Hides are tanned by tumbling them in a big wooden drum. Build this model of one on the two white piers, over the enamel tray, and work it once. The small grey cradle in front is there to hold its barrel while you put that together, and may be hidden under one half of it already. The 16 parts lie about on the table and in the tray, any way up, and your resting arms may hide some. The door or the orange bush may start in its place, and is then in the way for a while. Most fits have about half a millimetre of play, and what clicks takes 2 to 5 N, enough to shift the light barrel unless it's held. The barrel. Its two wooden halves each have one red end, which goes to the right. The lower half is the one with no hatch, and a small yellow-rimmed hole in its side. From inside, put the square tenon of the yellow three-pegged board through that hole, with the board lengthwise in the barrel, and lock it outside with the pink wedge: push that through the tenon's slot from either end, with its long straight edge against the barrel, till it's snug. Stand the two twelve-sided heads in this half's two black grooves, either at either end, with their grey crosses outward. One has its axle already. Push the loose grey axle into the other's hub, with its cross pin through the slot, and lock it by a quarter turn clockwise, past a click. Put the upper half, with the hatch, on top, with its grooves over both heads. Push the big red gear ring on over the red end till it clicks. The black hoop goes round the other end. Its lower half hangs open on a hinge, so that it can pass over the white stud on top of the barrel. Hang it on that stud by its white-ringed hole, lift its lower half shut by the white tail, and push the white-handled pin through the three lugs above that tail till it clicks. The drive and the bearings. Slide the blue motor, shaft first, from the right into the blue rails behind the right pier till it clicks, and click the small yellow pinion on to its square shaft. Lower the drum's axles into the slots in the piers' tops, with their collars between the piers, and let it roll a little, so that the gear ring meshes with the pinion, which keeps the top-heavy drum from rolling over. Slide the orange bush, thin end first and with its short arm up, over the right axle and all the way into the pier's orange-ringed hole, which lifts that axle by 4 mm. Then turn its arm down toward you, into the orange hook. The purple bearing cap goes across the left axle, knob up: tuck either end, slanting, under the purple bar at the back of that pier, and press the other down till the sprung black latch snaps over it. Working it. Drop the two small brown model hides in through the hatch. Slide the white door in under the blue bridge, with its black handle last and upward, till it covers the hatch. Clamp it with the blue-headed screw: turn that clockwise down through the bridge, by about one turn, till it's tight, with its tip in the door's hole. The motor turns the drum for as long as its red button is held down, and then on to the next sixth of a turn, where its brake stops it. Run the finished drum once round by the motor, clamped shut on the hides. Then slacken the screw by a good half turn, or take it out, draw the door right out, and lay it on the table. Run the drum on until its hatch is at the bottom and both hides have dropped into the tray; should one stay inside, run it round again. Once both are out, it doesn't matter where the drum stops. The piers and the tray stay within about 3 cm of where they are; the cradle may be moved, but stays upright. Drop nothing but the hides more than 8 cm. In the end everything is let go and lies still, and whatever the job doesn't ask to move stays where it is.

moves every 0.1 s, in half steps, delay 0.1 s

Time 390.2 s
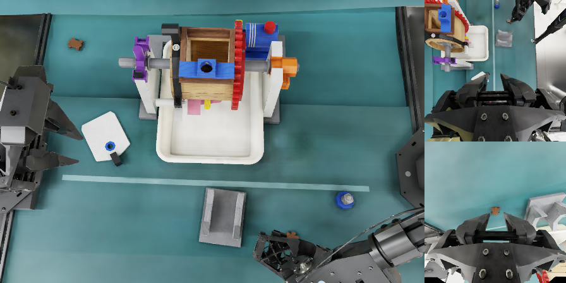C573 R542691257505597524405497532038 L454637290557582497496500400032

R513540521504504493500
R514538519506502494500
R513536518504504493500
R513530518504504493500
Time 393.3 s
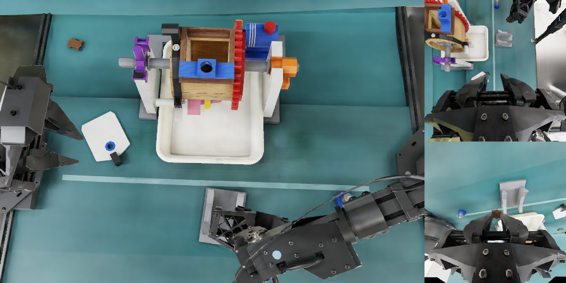C573 R522670268506596527403499524018 L454637290557582497496500400032

R428380563500492504490
R439378569500492504490
R454374575500492504490
R464372578500492504490
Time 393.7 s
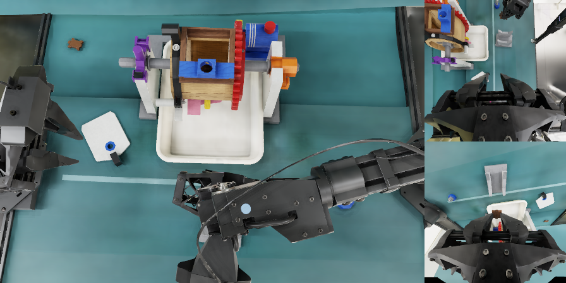C573 R511651279504596527402499519018 L454637290557582497496500400032

R469394593502492505490
R474416609502492505490
R473450627503492504490
R475474637503492504490
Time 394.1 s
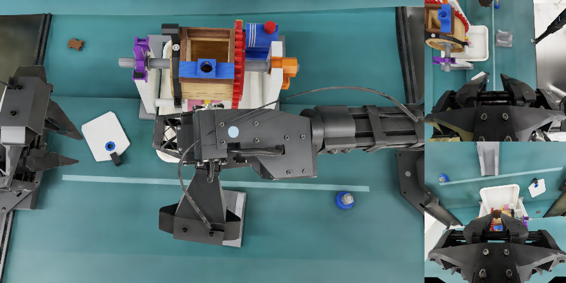C573 R505636296503596528401499514018 L454637290557582497496500400032

R479488637505492503490
R485494631505492503490
R489492615505492503490
R493490604506492506490
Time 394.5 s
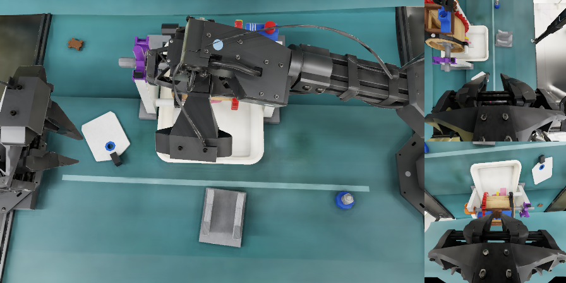C573 R503636320503595530400500509018 L454637290557582497496500400032

R497490583504492505490
R499492568504494505490
R501494553505496503490
R500492541504496505490
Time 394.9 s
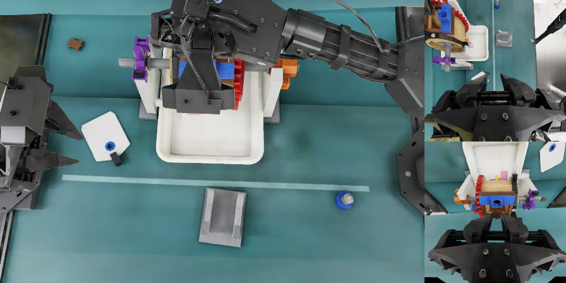C573 R503637335502595531400501506018 L454637290557582497496500400032

R499504527503496504490
R498512515
R499518506
R499518502
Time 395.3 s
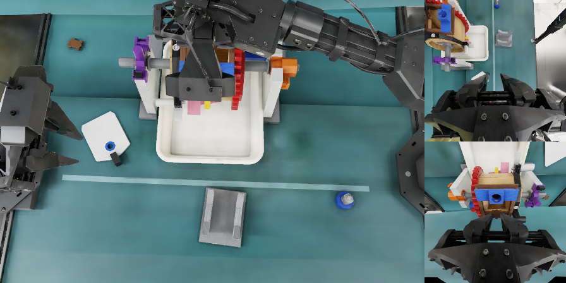C573 R503641340502595532400501505018 L454637290557582497496500400032

hold
R502486501
R501484494
R500484491
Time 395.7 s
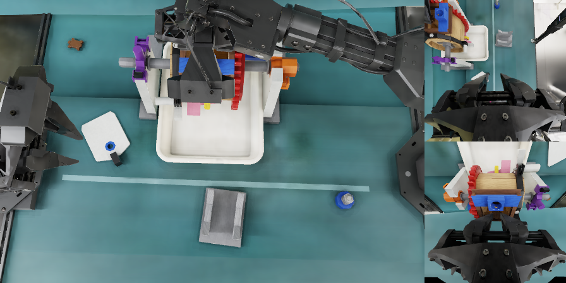C573 R503644342502594533400500504018 L454637290557582497496500400032

R500484491
R500484491
R501482494
R500486496
R500486496
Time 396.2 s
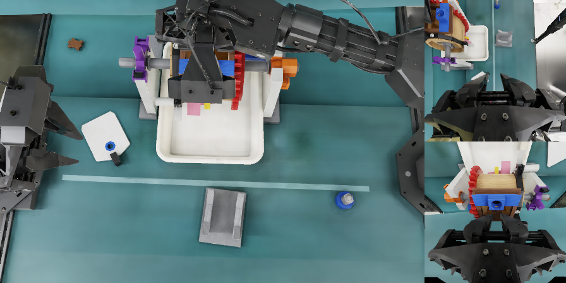C573 R503644341501595532400500504018 L454637290557582497496500400032

R499490497
R499490497
R498496499
hold
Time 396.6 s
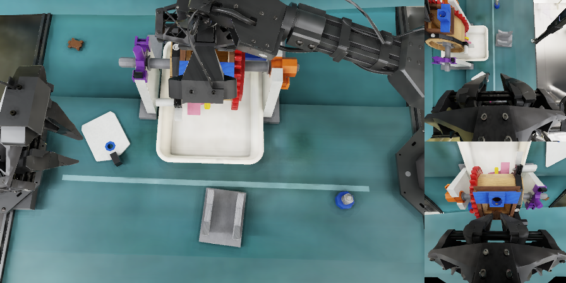C573 R503643341501595533400499504018 L454637290557582497496500400032

hold
hold
R500498500500500500514
R499498502500500500514
R499498502500500500510
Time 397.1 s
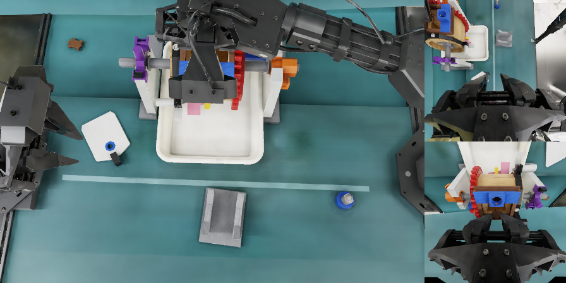C573 R503643341501595533400499504025 L454637290557582497496500400032

hold
hold
hold
hold
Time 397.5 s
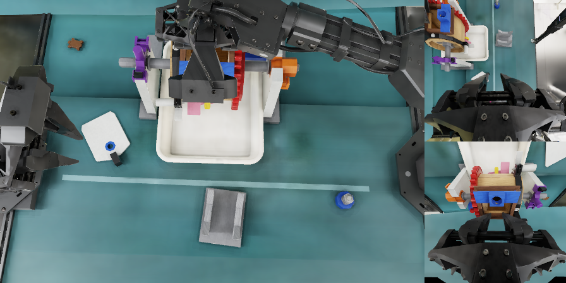C573 R503642341500595533400499504030 L454637290557582497496500400032

hold
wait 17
R499476497 L469502531502500501505
R500450496 L439506565504502502505
R510430469499516513500 L454514580493476505500
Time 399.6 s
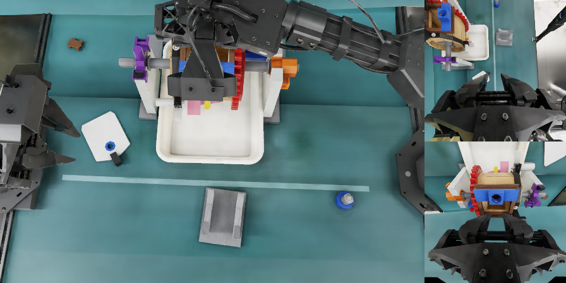C573 R503639341500594533400499504030 L451637293557582497494501400035

R520422443499530527500 L483520573481452510500
R534420418495540538500 L506526556475444512500
R545422406491542545500 L514530549474442513500
R559442409487544543500 L518528554474440513500
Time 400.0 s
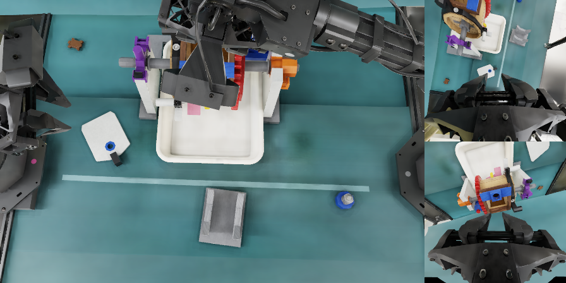C573 R506628332492594532404483524030 L448641306552586504522492403036

R566454413486546542500 L520524555476438510500
R575468418480546541500 L520520559477438508500
R578480420476546539500 L517518560479440505500
R584496423473546537500 L514520562479438505500
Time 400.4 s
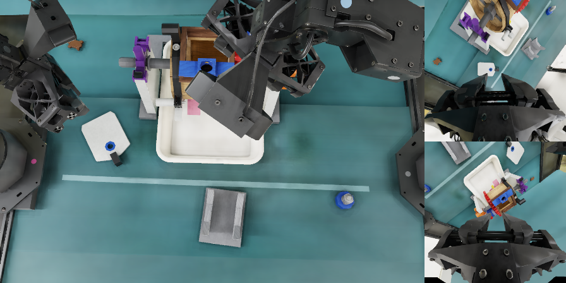C573 R517620317475593528423464552030 L450647316541591509558481421036

R586506427472544535500 L512520561481438505500
R587518429468544533500 L506520563481438505500
R588528432465544531500 L504522564482438504500
R589540437464544528500 L498524565485436503500
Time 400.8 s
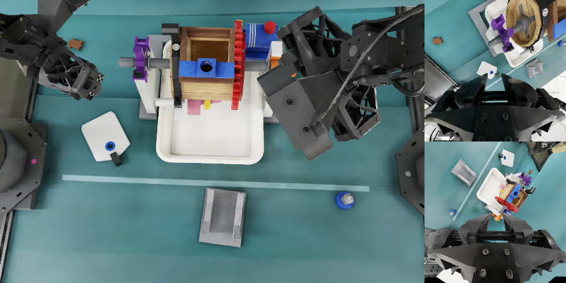C573 R532619304461590521451461578030 L451653326532594511585477453036

R589548442462542527500 L496524564485436503500
R589560446460542523500 L492526564486438504500
R586570452456540521500 L489526565486438504500
R581580456454540518500 L485528565486436504500
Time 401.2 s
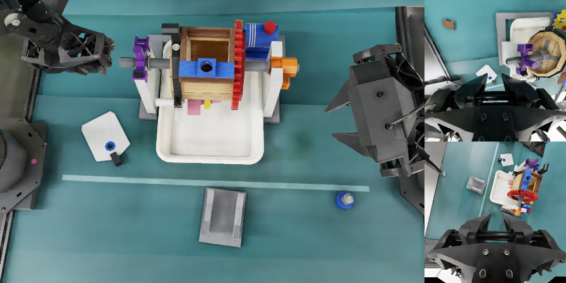C573 R549625295449585512482476595030 L449660337523597511597478493036

R579586457453540515500 L483528564487436502500
R549564472470524509500 L477528563489436503500
R519540486488508500500 L473530561489436503500
R502526496 L472530560489436503500
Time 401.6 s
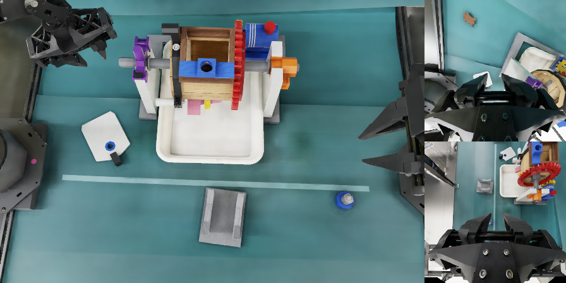C573 R560634289441581503502498600030 L445667348514599509592483535036

R499522497498502495500 L468534558491438504500
R496520498 L465534556491436504500
R496520498 L461534554491436504500
R496516498 L458534552493436505500
